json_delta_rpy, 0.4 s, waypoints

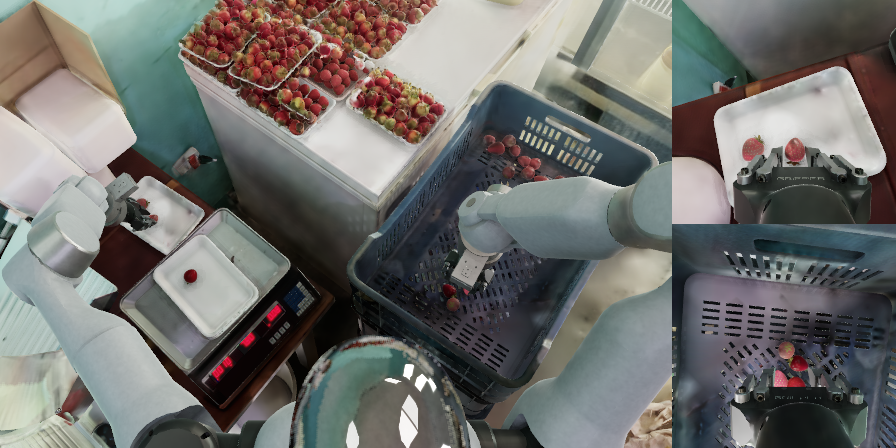R 349 -212 203, -1 0 -100, 53 85 0, 43. L 602 518 34, 34 -13 -93, -76 -62 -19, 30. Camera -30 22 1277, 44 2 -90, 0 -100 -2

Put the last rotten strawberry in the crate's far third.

{"right": {"grip": 0.43}, "left": {"position": {"x": 1.1, "y": -1.7, "z": 1.5}, "grip": 0.43}}
